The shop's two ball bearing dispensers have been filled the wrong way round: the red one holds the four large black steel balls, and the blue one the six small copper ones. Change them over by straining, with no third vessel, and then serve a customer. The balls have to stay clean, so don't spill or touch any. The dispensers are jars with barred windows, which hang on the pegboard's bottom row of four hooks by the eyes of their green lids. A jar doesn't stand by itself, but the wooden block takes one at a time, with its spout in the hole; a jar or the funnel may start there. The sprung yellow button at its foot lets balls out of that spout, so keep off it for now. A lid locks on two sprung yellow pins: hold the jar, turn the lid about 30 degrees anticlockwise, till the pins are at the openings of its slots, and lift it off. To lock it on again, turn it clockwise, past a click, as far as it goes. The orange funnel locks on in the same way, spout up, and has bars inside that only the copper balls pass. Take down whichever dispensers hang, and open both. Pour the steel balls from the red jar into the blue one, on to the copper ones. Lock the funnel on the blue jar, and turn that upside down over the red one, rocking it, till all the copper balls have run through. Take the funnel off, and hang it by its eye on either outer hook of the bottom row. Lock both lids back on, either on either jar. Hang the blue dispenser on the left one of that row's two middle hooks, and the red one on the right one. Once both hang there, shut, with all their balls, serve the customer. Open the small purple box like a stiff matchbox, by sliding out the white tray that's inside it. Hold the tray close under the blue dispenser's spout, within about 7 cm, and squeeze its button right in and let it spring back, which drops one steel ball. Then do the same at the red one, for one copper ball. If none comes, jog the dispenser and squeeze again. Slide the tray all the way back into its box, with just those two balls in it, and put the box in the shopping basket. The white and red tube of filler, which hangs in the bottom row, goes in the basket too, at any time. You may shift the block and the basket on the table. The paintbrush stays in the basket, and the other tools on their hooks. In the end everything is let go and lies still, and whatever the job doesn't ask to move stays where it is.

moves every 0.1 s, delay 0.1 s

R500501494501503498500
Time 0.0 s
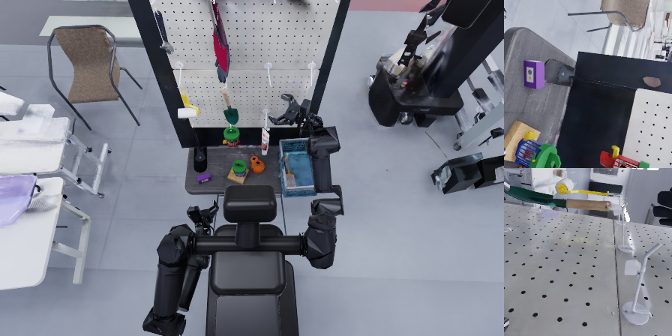C563 R518736449413496549549484586107e575773343 L439819369486537592597485521107e427770239

R499502487502505497500
R498506475504509494500 Le478500507
R499509468505514491500e517518465 Le471500509
R498506476503508494500e516510476 L502500501
R496509476503506493500
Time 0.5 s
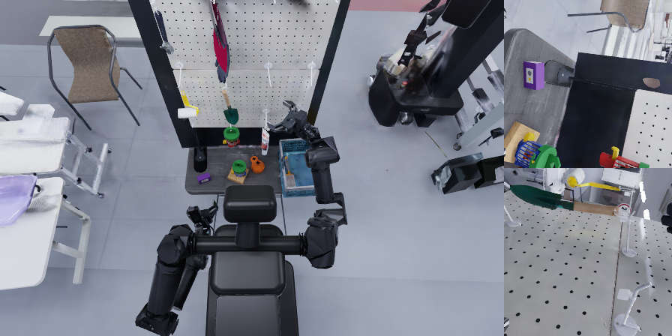C563 R518737441422500562560474576107e579779334 L438818369485537592597485521107e421770241

R498511473505512490500 Le486500506
R495515475506510487500 Le483500507
R494519484506506485500
R497522493506505483500
R496522495506504483500
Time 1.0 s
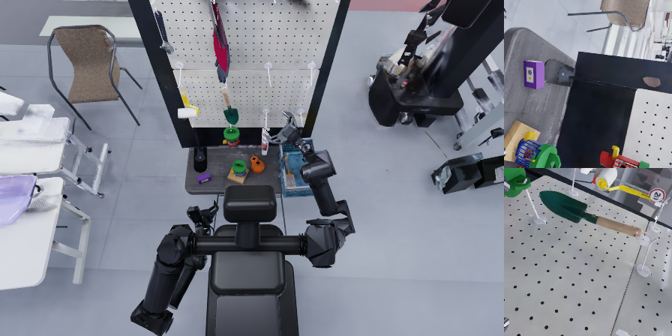C563 R518743432434508575564453561107e586781325 L439818369486537592597485521107e416770243

R496522497506504483500 Le491500504
R496521497506504483500 Le490500505
R496521497506504482500
R496520497506505482500
R496520497507505483500
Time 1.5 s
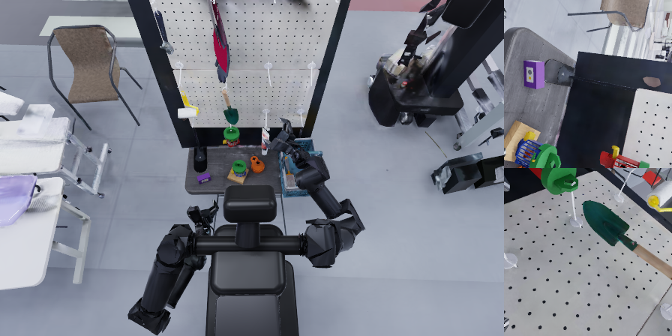C563 R518754431448518584549426546107e593777324 L439819369486537592597485521107e414770244

R495520497507504483500
R496521497506504482500
R496520497506504483500
R496520498506504483500
R496521498506504482500
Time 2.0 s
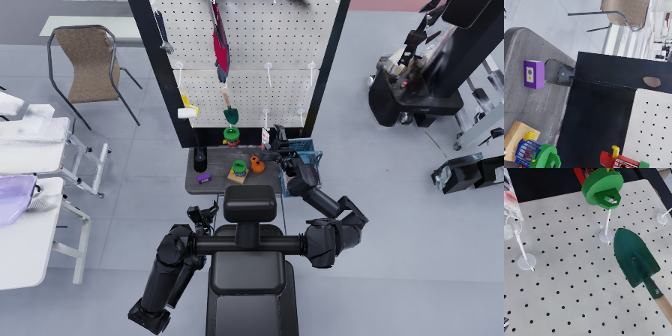C563 R517763431462520591526409531107e596774326 L439819369486537592597485521107e414770244

R496521498506504482500
R496522498506504483500 Le495500503
R497523499506505483500 Le495500503
R496523499505505483500
R496522498505504483500
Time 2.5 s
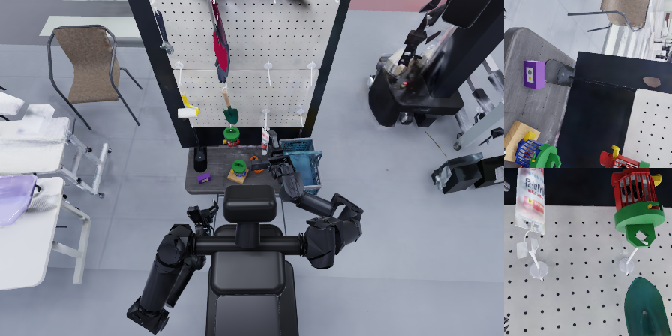C563 R517772431476517596501402518107e594773330 L439819369486537592597485521107e413770245

R497521499506504482500
R497522499505503482500
R496523499503502482500
R498522499502501481500 L504503504500501500500
R498521499502501481500 L508505509500502501500
